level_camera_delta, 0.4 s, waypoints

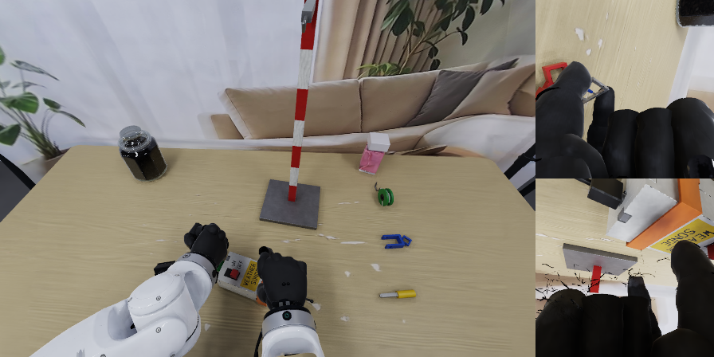R -1 528 203, -49 78 39, -37 21 -90, 40, tips 4 -122 207, 15 -165 198, -4 -128 129, 4 -129 100, 23 -132 101. L -170 548 267, -49 85 18, 36 1 93, 18, tips -9 146 192, -1 164 183, -21 139 96, -6 135 87, 10 128 81. Camera 621, -1 74 68, 100 1 0

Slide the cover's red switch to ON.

R467494520505493520490t505494497i503507496 L500500500500500500482t500500500i500500500
